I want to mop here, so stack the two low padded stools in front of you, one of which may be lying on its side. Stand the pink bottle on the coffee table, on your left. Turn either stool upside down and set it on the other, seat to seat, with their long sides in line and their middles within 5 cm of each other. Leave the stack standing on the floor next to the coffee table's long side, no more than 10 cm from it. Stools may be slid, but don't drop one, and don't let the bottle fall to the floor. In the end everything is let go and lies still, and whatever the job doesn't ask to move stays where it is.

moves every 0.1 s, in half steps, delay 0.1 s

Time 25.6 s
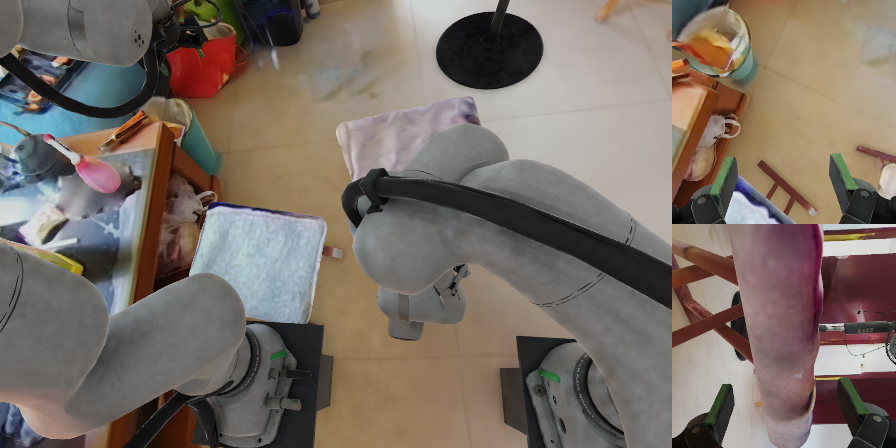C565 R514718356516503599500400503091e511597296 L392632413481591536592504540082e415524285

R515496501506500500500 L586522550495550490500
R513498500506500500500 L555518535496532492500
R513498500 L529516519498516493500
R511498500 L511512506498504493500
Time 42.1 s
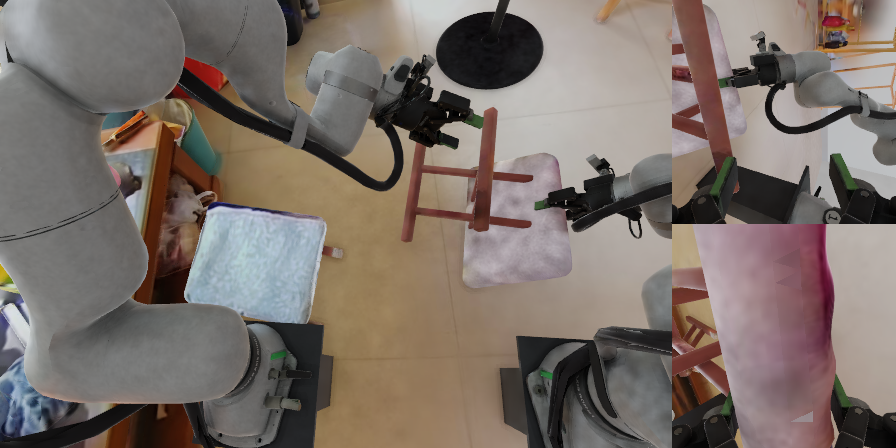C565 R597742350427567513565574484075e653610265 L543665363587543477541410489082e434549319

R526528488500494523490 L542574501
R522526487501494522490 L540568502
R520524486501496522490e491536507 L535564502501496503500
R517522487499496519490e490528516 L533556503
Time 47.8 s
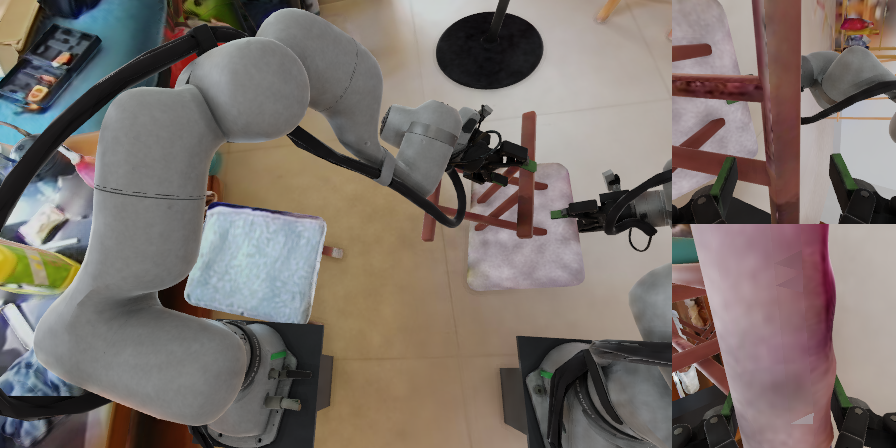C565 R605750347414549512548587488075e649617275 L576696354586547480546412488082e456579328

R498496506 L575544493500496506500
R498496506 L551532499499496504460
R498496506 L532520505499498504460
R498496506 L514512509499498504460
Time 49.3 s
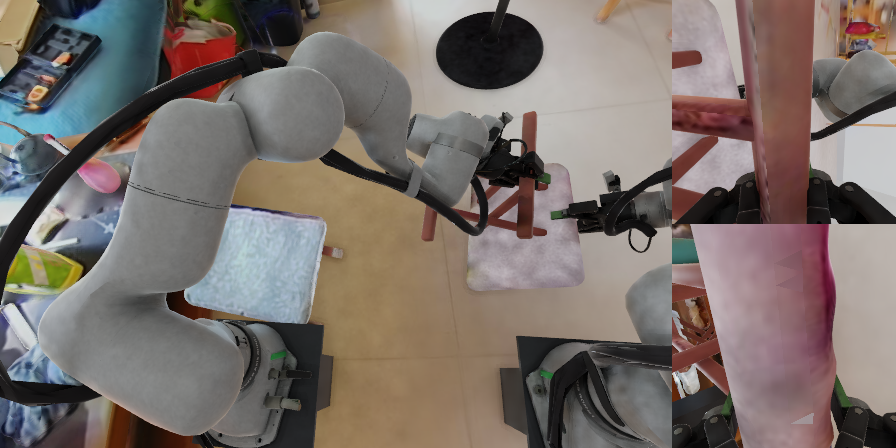C565 R605750347414549512548587487075e648616277 L585701354586548482547412488031e463586326

R498496506500500500517 L500504500
R498496506500500500517 L501504498
R498496506500500500517 L499504497
R503500503501500498509 L498504499
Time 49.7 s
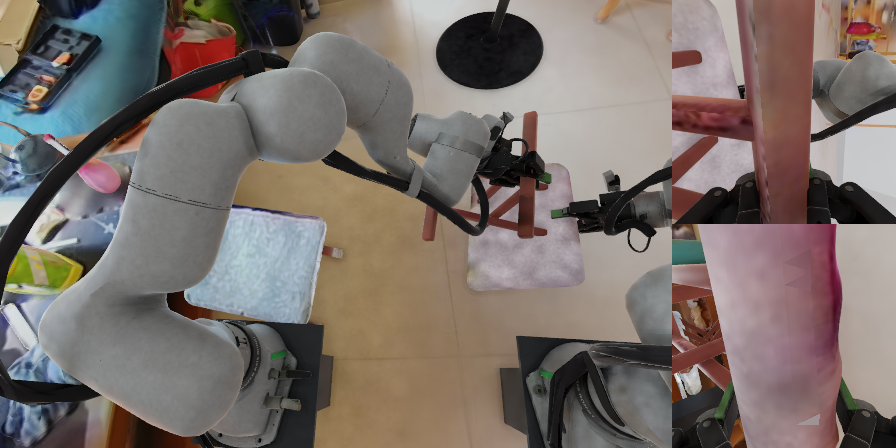C565 R604749347413548513546588488091e648616277 L586701354585549482547413488031e464586326

R510504502 L496504499
R511504500 L494504498
R511504500 L494504498
R511504500 L494504498
R511504500 L494504498
R511504500 L494504498
R510504502 L494504498
R529492498 L494504498
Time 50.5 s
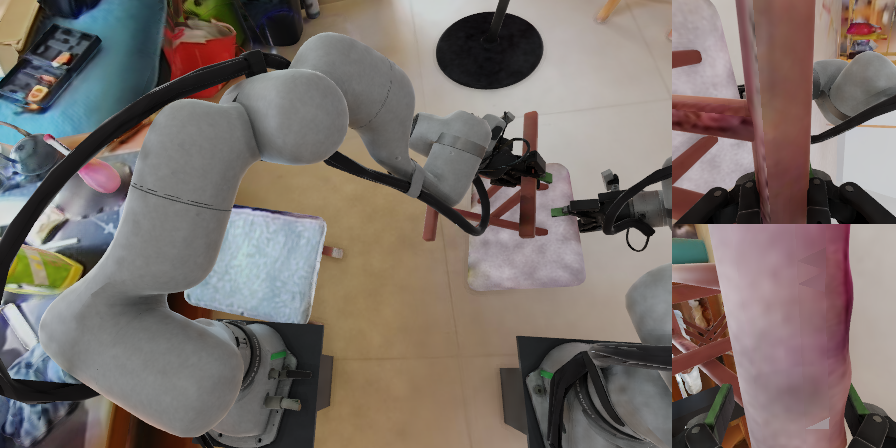C565 R604749347413548513547588489091e649615277 L586701354585549482547413489031e464586325

R545480493 L494504498
R564466489e507464498 L499502497501500503490
R576458485e507458498 L503498497501500504490
R567462484 L503498497
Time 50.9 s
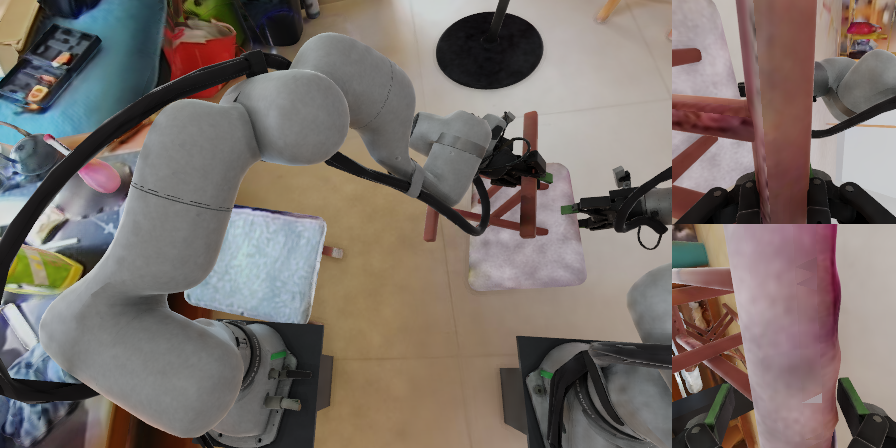C565 R612744347414548514547587488091e650611276 L587701354585549481548413489031e465586325

R571468481497498497500 L508496496502500505490
R571476479496498492500 L510492495502500507490
R565486479496498492500 L510490495502500507490
R570488477495500485500 L510488495504500508490
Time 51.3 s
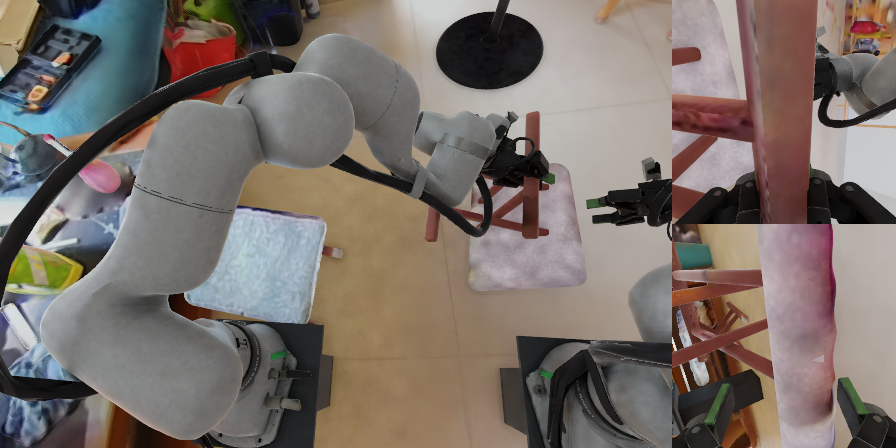C565 R623735346415550514549586489091e651603274 L588701353584551481550414489031e466586324

R577488477493500478500 L510484497504500506490
R581486476492500474500 L510480497504500506490
R581484476491498471500 L506478500
R577488477491500471500 L504478501
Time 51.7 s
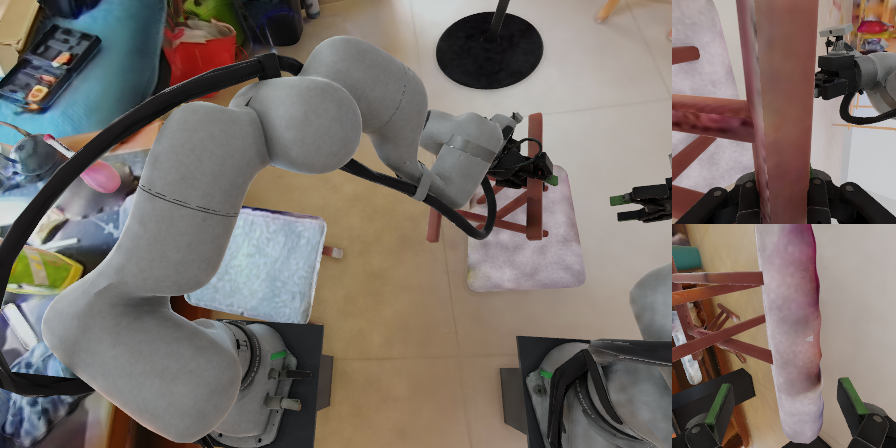C565 R634729345419557514556582488091e651596273 L589702352582553481552415489031e468587323

R566496477491500473500 L503476503
R555504477490500475500e491460514 L501476503
R542512479490498479500e491474514 L501474503
R537516481492498482500 L501474503
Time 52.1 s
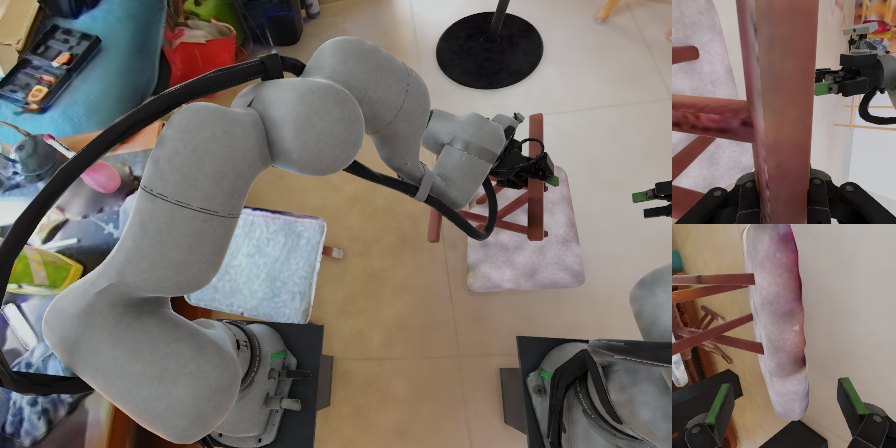C565 R643725343425565513563576487091e651588273 L590702352582554481553416489031e469587322

R533520486491498484500 L501474503
R529522489493498485500 L501474503
R529522491493498485500 L501474503
R529524491493498485500 L501474503
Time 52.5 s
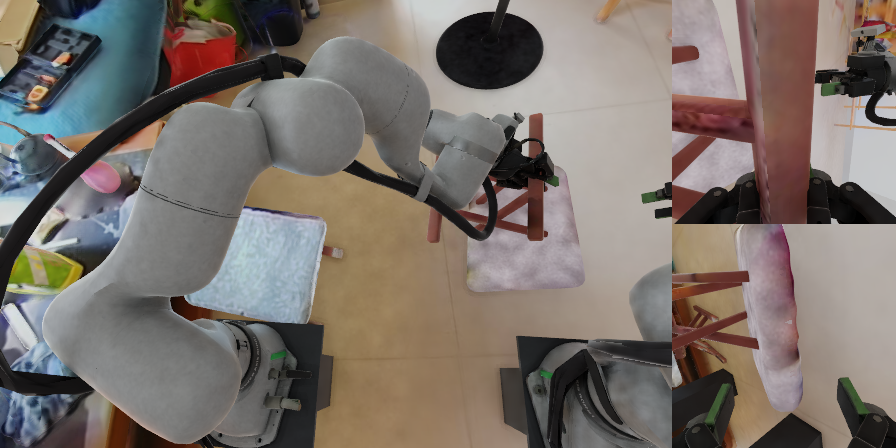C565 R646723342427567513566574486091e650584272 L589702353582554482553416490031e469587322

R529522491491498484500 L502474501
R529522491491498484500 L504472499
R524524492492498487500 L505470498
R520528492491498488500 L508470495502504494490
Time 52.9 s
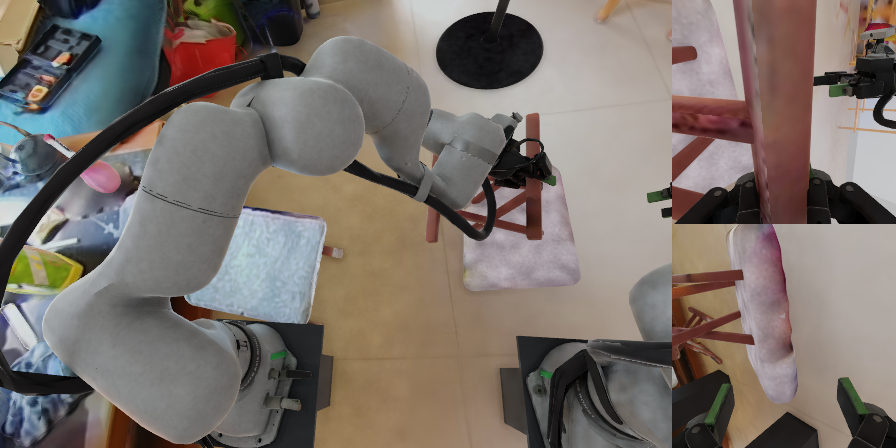C565 R648722342429569513568572486091e650583272 L588703353581556483555417489031e469586322

R515530493491498488500 L510468495502504494490
R513532494493498491500 L510468495500504494490
R513532494493498491500 L510468495500504494490
R515532495493498491500 L510468495500504494490
R515532495493498491500 L510468495500504494490
R515532495493498491500 L510468495500504494490
R514532497493498491500 L512468496500504494490
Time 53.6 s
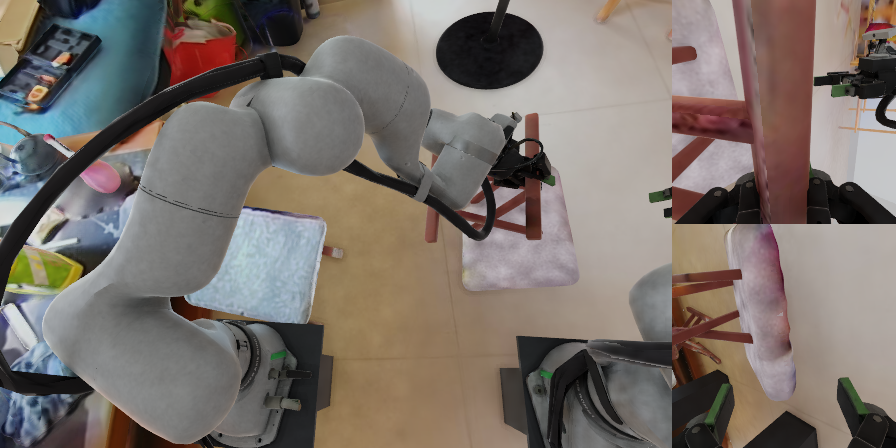C565 R648721341429569513568572486091e650582272 L588703353581556483555417489031e469586322

R514532497493498491500 L512470496500504494490
R511528498495498492500 L512474496500502494490
R511526500495498492500 L510480497
R511524500494500494500 L508484496
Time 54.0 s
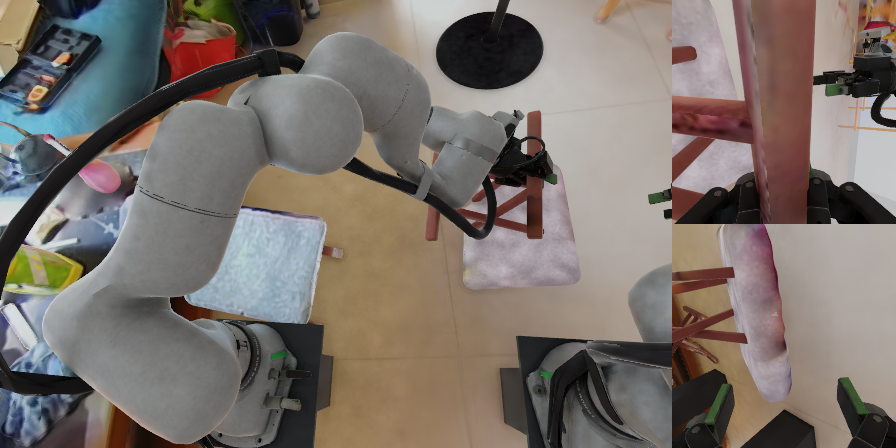C565 R649722341430571512569571485091e650582273 L589701353581556483554417488031e469585322

R511524500496500494500 L508484496
R511522498496500494500 L510484497
R511522500496498494500 L509484499
R511522500496498494500 L511482500
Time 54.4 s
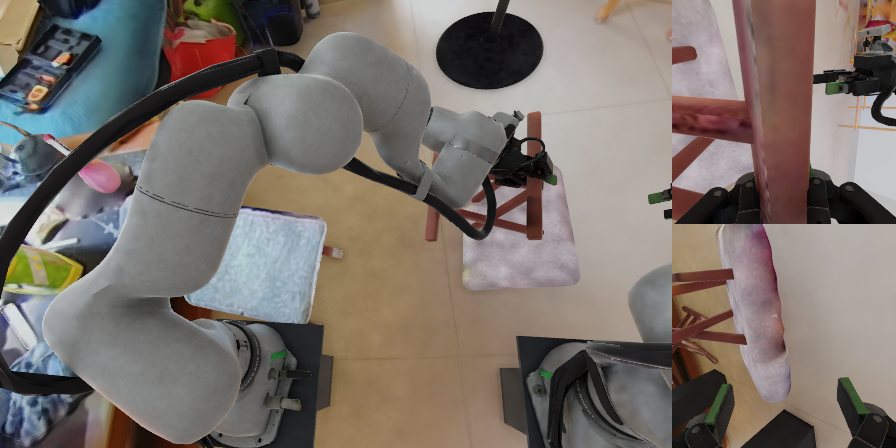C565 R649723341430571511569571485091e650582273 L588701353581556482555417488031e469585322

R511522500496498494500 L511482500
R511522500496498494500 L511482500
R511522500496498494500 L511482500
R510520502498500495500 L511482500
R507516505 L511484500
R507512505 L509486499
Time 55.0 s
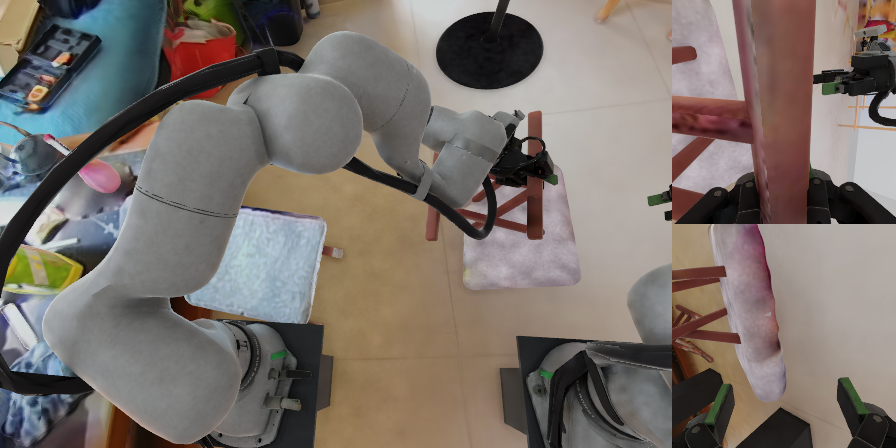C565 R650724340432573510571569485091e649582274 L589700353581555482554417488031e469584322

R505510504 L506492500
R505510504 L502496501
R503510503
R503510503
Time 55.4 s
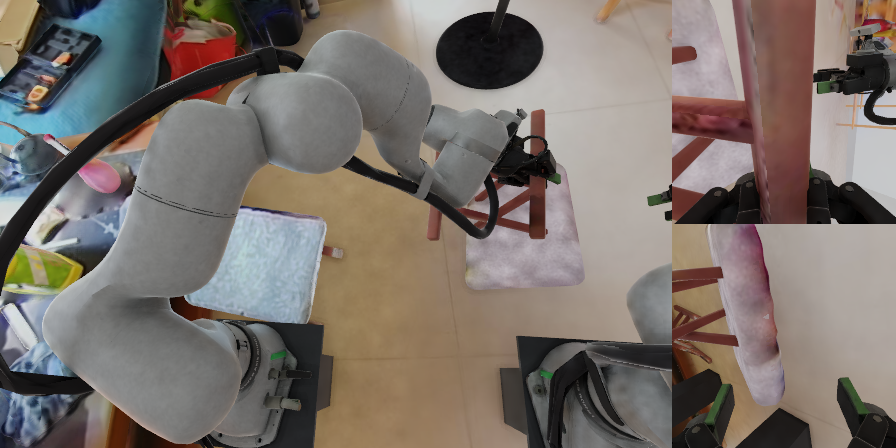C565 R650724340432573510571569485091e649582274 L589699353582555482553416487031e468584322

R503510503
R503510503
R503510503
R503508503
R502508505
R503506503
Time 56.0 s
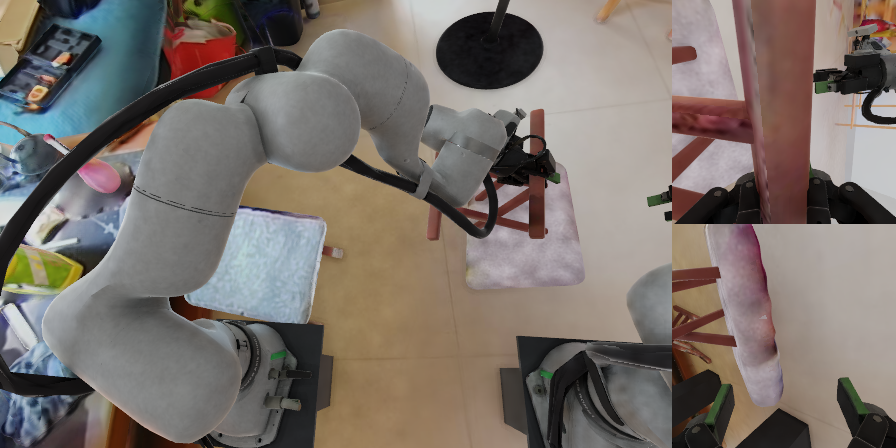C565 R650725340432573510571569484091e650583274 L589699353582554482553416488031e468584322

R501504503
R501502503
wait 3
L502488501
L504472499
L505458498
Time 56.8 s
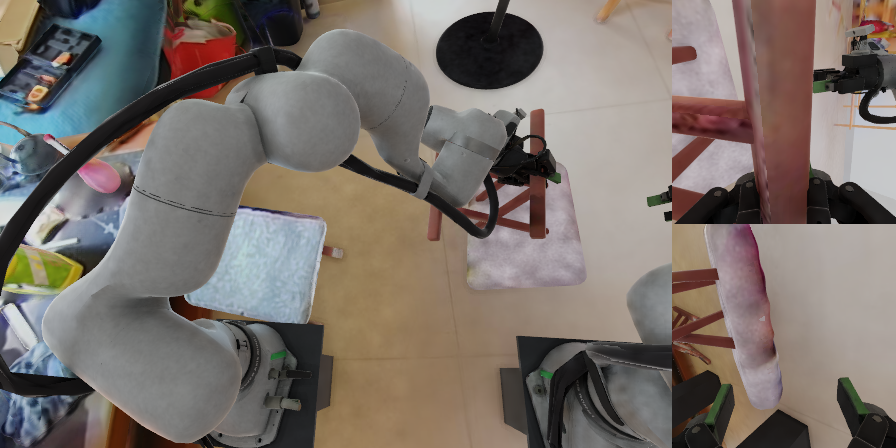C565 R650725340432573510571569484091e650584274 L590699352583553482552416488031e468583322

L507448498
L517436495502500507490
L526432492503500516490
L534420489503502522490
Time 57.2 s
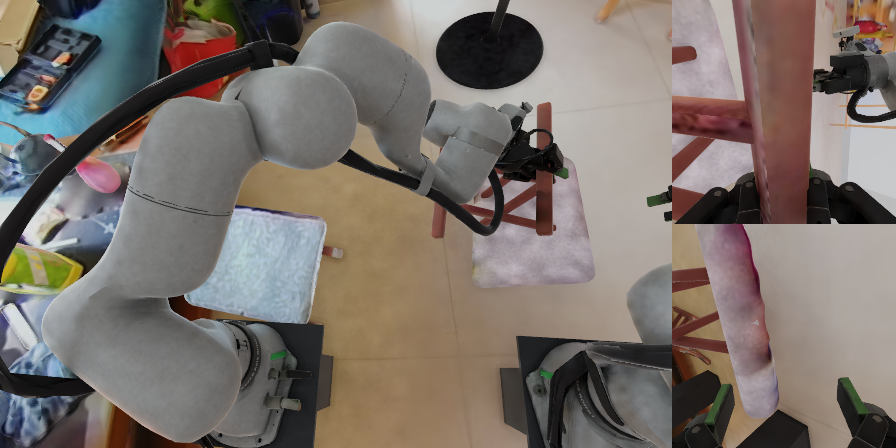C565 R650726340432573510571569484091e650584274 L593691353583553482551415488031e469579320

L537412486506504525490
L524388492504508523490
L508366501506510517490
L493346508504514512490
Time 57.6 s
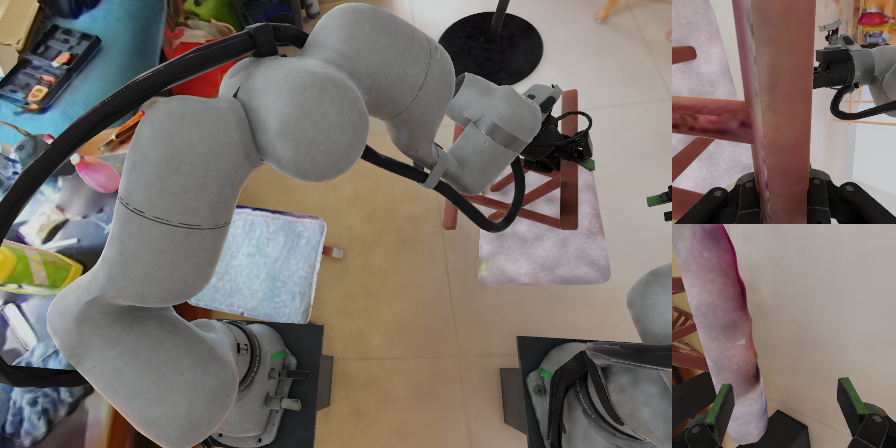C565 R650726340432573510571569484091e650584274 L600677349578558479556419485031e472570314

L481338512505516510490
L476336513505516510490
L477338511505516510490
L480340508503516510490
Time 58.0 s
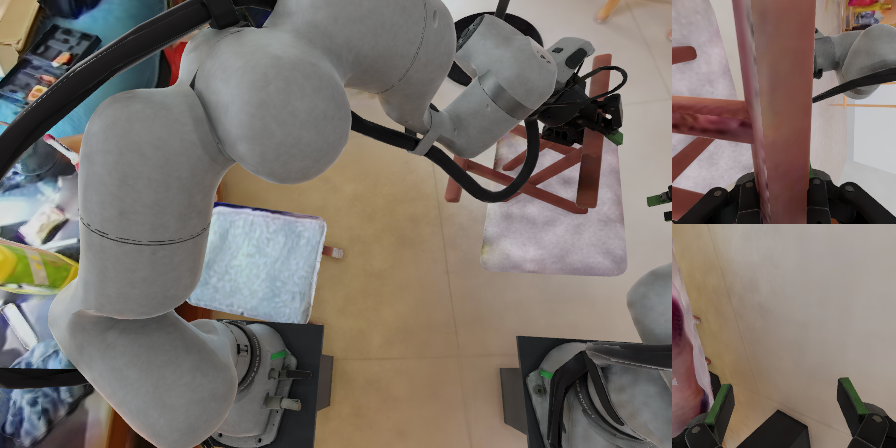C565 R650726341432573510571569484091e650584274 L600653350576558471554419478031e469558309

L483340506503514510490
L480340508503514510490
L478338513504514508490
L456344516504518506490
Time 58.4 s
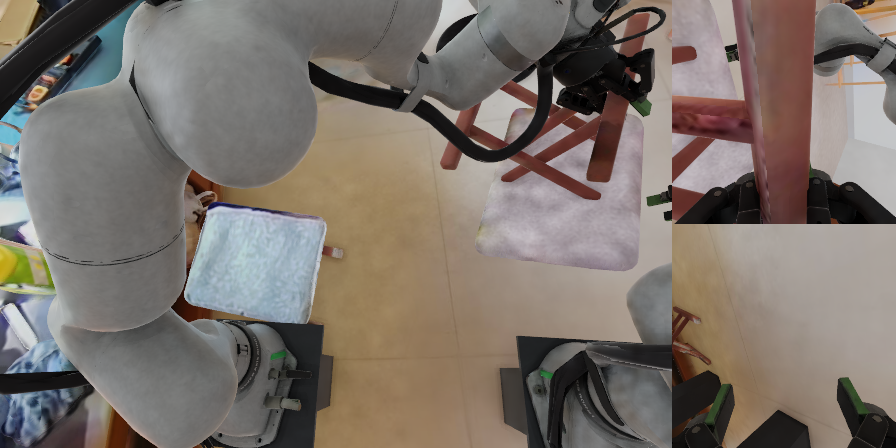C565 R650726341432573510571569484091e650584274 L597631347571559462553420472031e463548304

L437350520504520506490
L422384523504520506490
L414416526506520506490
L413442524507518505490
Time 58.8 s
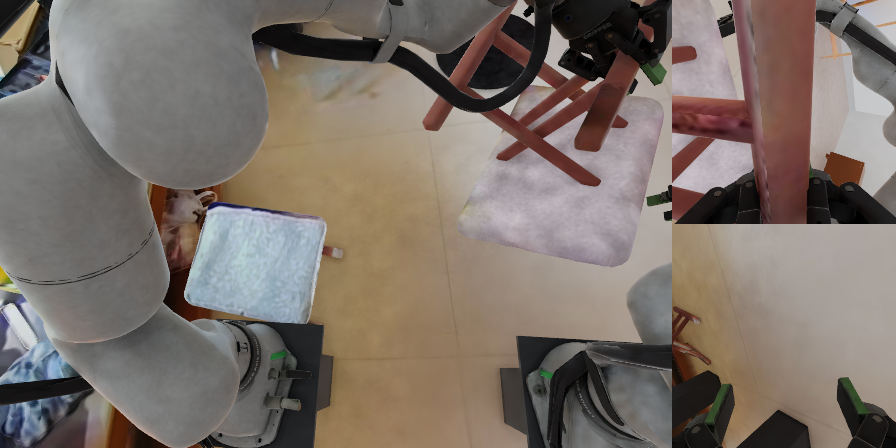C565 R650726341432573510571569484091e650584274 L584611345564559451548420465031e456540301

L438466524507512505490
L435480521508512503490
L428484516508512503490
L416484514508514503490
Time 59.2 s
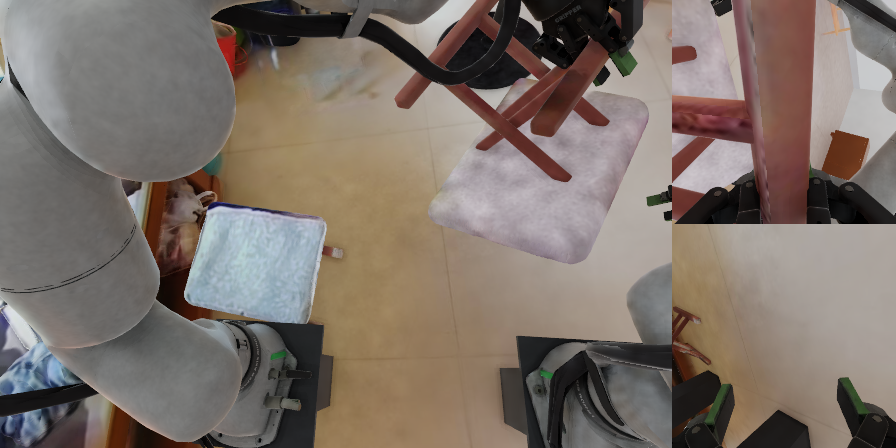C565 R650726341432573510571569484091e650584274 L575609345559559445544420460031e452538301

L430484517508510503490
L425484519508510503490
L419484517508512503490
L411484517508514503490
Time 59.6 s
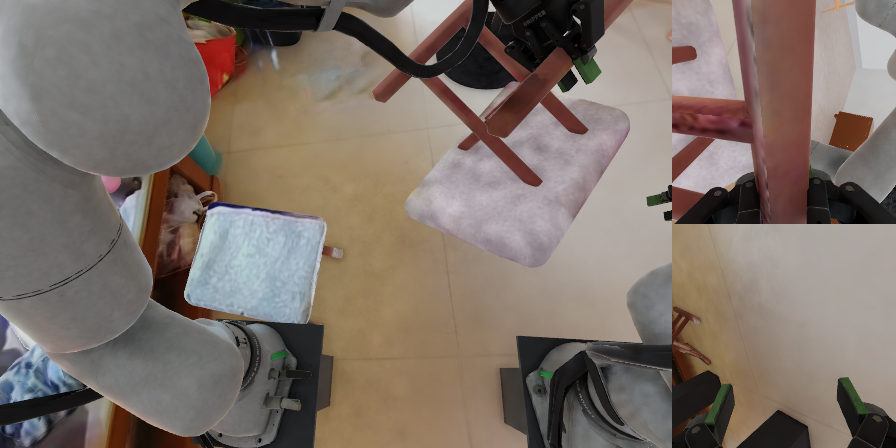C565 R650726341432573510571569484091e650584274 L563608344554559440540419456031e448535300

L427486518508508503490
L425486518507508505490
L420486516508510503490
L410484514508514503490
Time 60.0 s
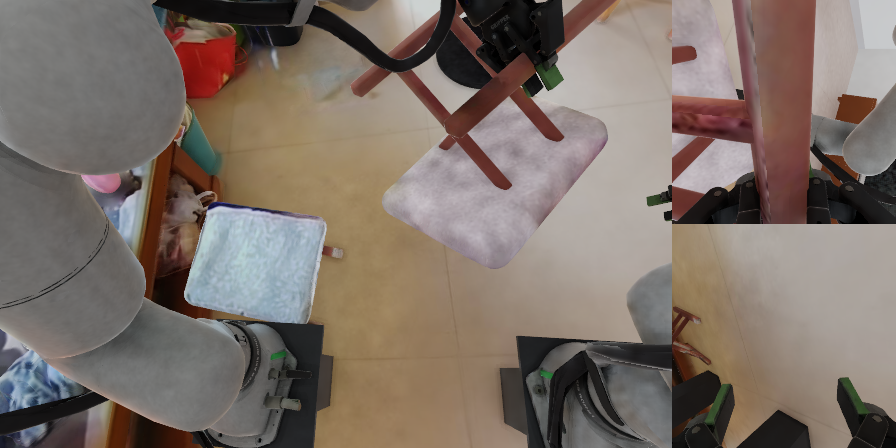C565 R650726341432573510571569484091e650584274 L552608342549559435535419453031e445533299

L428484516508510503490
L423484519509510505490
L419486517509512503490
L409486516508516503490
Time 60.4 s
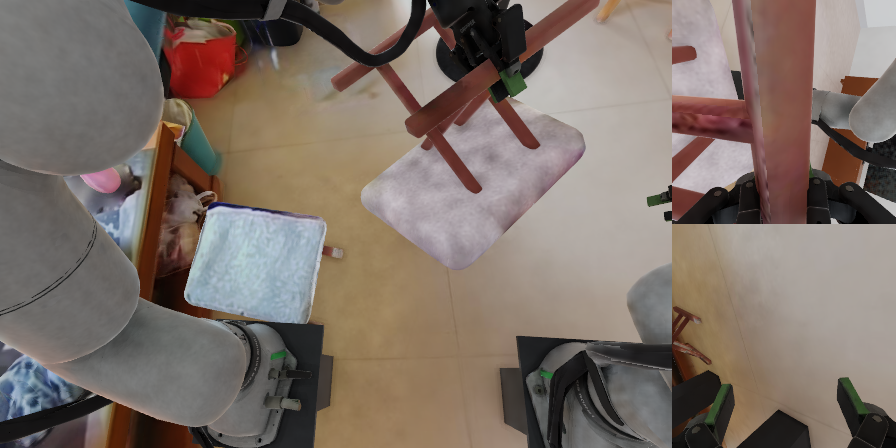C565 R650725341432573510571569484091e650584274 L540608341543559432531419450031e442531297

L427486518508510503490
L424486517507510505490
L418486515508512503490
L408486513508516503490
